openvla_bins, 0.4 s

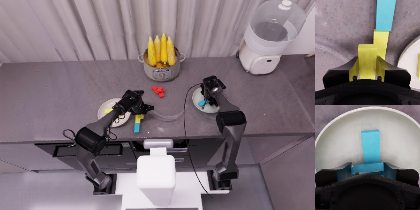R 316 -29 1074, 23 39 89, -44 -78 45, 59. L -93 45 994, 8 34 94, -100 5 7, 28. Camera 913, -3 -55 -83

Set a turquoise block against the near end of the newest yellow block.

129 109 101 147 128 127 52 148 154 150 119 120 133 0
